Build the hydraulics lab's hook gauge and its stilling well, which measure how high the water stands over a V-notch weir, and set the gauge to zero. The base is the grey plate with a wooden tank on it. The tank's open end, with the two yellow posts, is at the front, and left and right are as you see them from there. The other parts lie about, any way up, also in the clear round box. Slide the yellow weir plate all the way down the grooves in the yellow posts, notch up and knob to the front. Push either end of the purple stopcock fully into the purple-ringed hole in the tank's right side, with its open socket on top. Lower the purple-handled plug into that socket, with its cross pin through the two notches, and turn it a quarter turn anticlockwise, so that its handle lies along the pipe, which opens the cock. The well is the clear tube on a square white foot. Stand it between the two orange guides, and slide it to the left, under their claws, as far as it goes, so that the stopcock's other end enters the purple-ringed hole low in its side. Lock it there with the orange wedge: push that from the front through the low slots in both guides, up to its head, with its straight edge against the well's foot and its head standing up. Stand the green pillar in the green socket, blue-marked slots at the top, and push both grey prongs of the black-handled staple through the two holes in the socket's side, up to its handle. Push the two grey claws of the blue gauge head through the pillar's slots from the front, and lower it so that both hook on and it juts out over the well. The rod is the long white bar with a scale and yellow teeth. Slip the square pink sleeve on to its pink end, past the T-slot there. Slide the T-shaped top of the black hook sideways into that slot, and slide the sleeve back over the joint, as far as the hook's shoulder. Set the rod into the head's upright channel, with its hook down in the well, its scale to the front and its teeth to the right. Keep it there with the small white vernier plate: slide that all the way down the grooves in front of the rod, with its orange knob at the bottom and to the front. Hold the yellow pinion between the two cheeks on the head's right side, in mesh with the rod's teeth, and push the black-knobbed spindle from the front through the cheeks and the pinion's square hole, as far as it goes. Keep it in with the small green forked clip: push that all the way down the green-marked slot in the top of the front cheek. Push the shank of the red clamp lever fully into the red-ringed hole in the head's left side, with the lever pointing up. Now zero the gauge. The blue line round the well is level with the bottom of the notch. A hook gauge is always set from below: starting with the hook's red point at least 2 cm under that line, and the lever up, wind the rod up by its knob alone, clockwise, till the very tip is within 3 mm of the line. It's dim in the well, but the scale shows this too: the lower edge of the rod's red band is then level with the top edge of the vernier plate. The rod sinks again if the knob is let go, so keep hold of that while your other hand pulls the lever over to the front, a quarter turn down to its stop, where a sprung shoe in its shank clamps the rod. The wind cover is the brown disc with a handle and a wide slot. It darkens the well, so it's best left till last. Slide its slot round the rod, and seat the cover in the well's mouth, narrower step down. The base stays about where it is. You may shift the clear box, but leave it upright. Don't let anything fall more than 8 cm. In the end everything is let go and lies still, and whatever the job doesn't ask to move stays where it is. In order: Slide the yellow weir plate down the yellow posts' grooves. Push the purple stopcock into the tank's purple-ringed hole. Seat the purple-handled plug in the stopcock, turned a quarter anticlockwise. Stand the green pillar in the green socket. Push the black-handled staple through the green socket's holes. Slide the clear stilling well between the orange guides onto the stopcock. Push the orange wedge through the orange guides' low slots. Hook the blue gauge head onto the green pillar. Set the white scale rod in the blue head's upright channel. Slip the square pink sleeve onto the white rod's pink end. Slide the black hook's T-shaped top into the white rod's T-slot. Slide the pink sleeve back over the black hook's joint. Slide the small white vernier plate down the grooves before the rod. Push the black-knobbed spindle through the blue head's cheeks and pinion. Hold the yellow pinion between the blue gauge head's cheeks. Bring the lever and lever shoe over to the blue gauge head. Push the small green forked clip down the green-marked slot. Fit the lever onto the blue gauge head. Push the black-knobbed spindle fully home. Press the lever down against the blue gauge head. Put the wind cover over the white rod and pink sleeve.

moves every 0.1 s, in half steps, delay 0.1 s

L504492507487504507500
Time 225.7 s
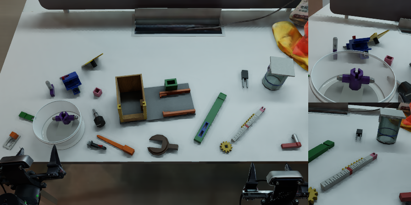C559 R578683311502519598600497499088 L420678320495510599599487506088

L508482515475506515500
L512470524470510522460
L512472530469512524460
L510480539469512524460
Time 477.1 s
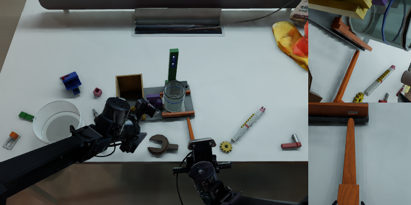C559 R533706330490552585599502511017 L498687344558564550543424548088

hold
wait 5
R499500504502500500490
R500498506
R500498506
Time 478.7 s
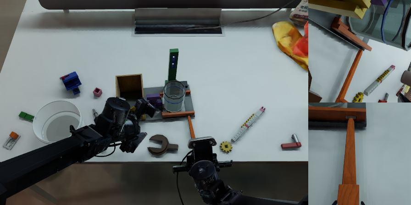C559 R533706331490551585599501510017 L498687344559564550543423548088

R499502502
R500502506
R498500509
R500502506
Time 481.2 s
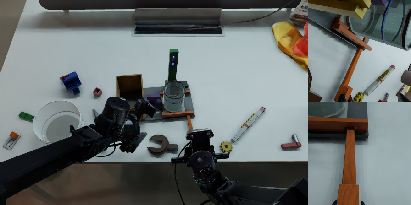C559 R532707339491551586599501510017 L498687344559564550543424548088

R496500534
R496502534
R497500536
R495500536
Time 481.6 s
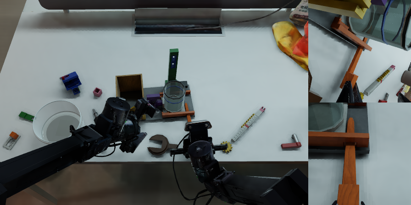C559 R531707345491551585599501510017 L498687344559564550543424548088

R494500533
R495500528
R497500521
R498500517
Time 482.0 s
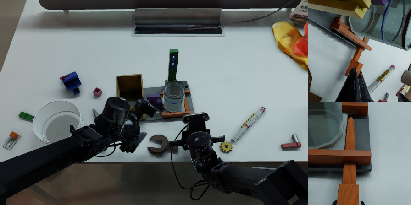C559 R530707351490551585599501510017 L498687344559564550543424548088

R498500515
R498500515
R499500511
R499500511
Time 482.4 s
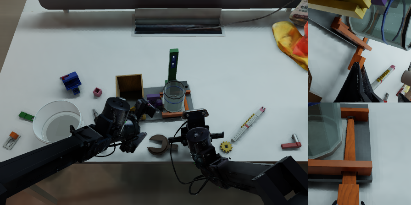C559 R530707354490551585599501510017 L498687344559564550543424548088

R497500511
R498500509
hold
hold
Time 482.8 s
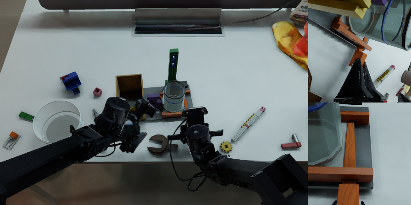C559 R530707356490551585599501510017 L498687344559564550543424548088

hold
R499500504
R499500511
R498500515
R497500513
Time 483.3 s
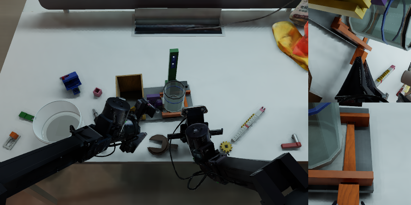C559 R530707357490551585599501510017 L498687344559564550543424548088

R499500511
R500500506
hold
hold
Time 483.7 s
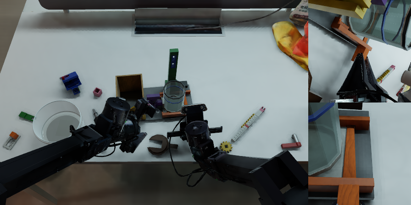C559 R530707359491551585599501510017 L498687344559564550543424548088

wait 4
R498500499
R500500498500502500518
R500500500500502500518
R500500500500500500515
hold
R501502496
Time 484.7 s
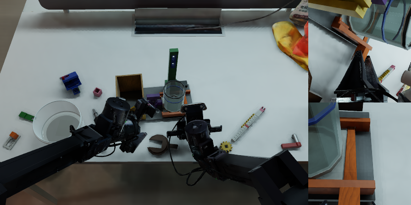C559 R529707360490551585599501510033 L498687344559564550543424548088

hold
hold
hold
hold
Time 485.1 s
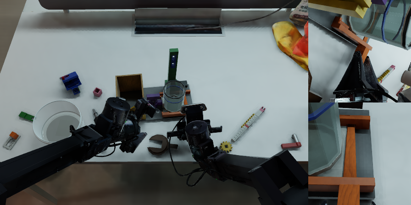C559 R529707359490552585599501511033 L498687344559564550543424548088

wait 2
R502486483 L480496509500498508460
R503476464 L457490519500496516460
R511464452 L437486528501496527468
R520460449498502499500 L427488531500496533487
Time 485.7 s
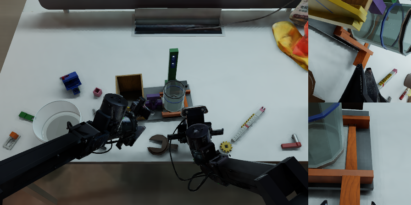C559 R530704355490551586599501511033 L494685346554567550547426548051

R522464455 L434492525500498531500
R538466470493504498500 L436496523497500530500
R555468480491504498500 L436496523495500530500
R564462486491502498500 L431496528496500532500
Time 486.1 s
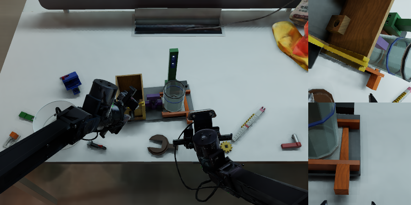C559 R535695348492551585600501509033 L482682352541575552558435548043

R538482488493500498500 L454504514495500522500
R538486486493498496500 L454506516493500522500
R549482483491498496500 L448504522490502525500
R566466485493500498500 L434500531491502529500
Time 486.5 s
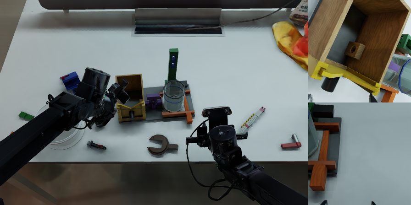C559 R544689346494554584600500507033 L473680357530581550567445550043

R538482488493498498500 L451504517493500522500
R537486484493498498500 L454510516491502521500
R546478478493498498500 L449508525487504524500
R564466476496502499500 L433508536487504528500
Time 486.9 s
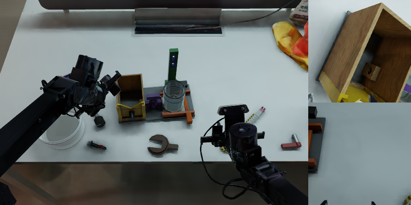C559 R554684343495556583600500506033 L464679362519586547574456551043

R537484482493498498500 L451510519489502521500
R533486477494498500500 L454516516486504520500
R542478471494498500500 L447518526485504522500
R555468465 L431522536484504527500
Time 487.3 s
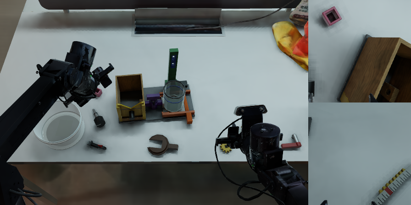C559 R563679339496557582600500505033 L455679368509590542580469552043

R533484475 L447518520486502520500
R528484470494498500500 L453522518486506516500
R535478460 L449528525484506518500
R545470451 L436538533481506521500
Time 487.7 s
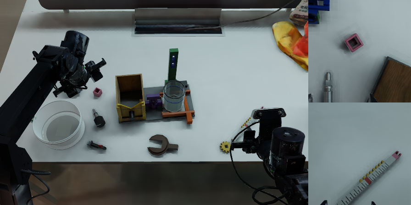C559 R571674333498558581600499503033 L445681375499593536584481551043

R527482466 L451530517484504517500
R521484462496498501500 L459528510487504514500
R523482453 L462528512486504512500
R525476450 L460534514486504512500
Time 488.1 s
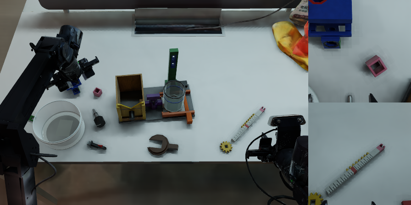C559 R578669326499558581600499501033 L436685380491595529586492550043

R516484459 L461532508486504512500
R510490465497498503500 L478518502492502508500
R505492470 L491510496495500503500
R502492475 L497506495
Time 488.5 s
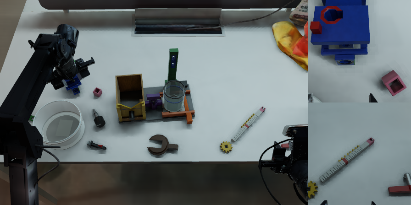C559 R583666318500558581600500500033 L430689382487596525587499549043

R501494479 L499506494
R499494482500496502500 L499508494
R498494484 L499508494
R498496486 L499508496
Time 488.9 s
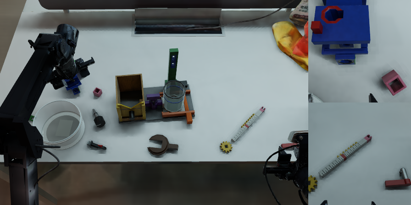C559 R584664314500557582600500500033 L430689382487596524587499549043

R498498486 L499506496
R497498488
R496498493
R495498497
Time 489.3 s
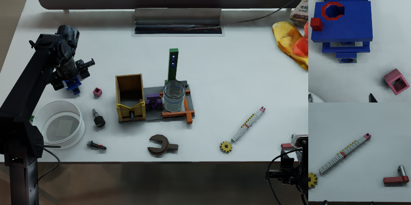C559 R584664312500557582600500500033 L430690382487596523587500549043

R496498499
R496498501
R496498501
R494498501
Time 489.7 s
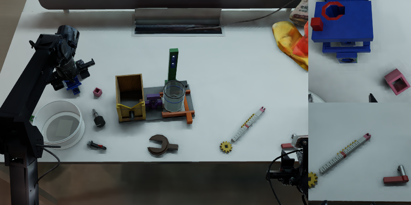C559 R584663312500557582600500500034 L430690382487596523587500549043

R496500499
hold
hold
hold
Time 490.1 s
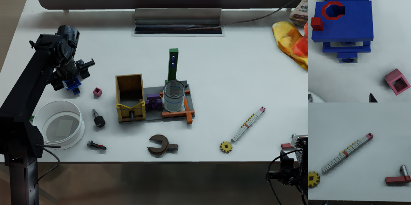C559 R584663312498558582600501501034 L430690381487596523587501549043

hold
L496528509
L493550514
L494554516502502501500
L494550516
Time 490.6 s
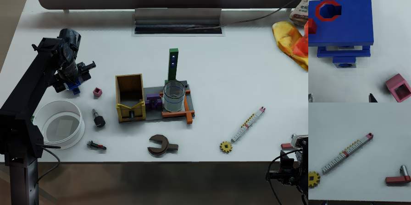C559 R584663312498558582600501501034 L430695382486596523587501549043

L494540516
L493536514
L496526507
L497522505
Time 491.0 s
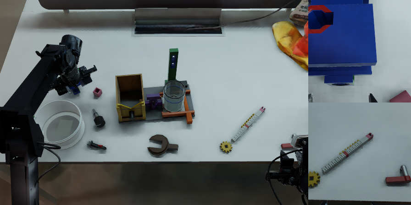C559 R584663312498558582600501501034 L429702384486596524587500549043

L497520505
L497522505
L495522505
L497520505
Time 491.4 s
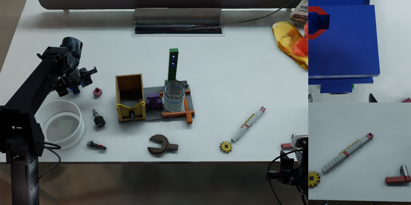C559 R584663312498558582600501501034 L429705385486596524587500549043

L497520505
L497518503
L497514503
L498510500
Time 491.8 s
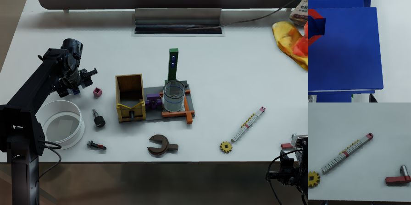C559 R584663312498558582600501501034 L428707386486596524587500549043

L500508500498502500460
L500506500498502500460
L500506500498500500473
L500506500498500500477
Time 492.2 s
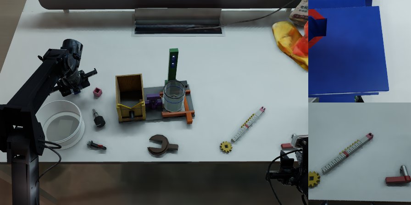C559 R584663312498558582600501501034 L428707386486596524587501549024

L500506500498500500477
L500504500498500500477
L500504498
L500504498
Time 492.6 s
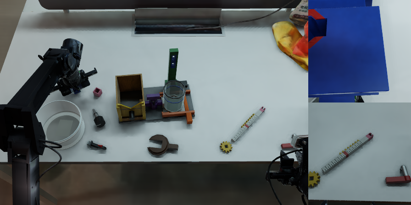C559 R584663312498558582600501501034 L428707386486596524587501549024

L500504498
L501504498
L501504498
L500504498
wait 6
L501492498
L501482498
L501474496
L501466496
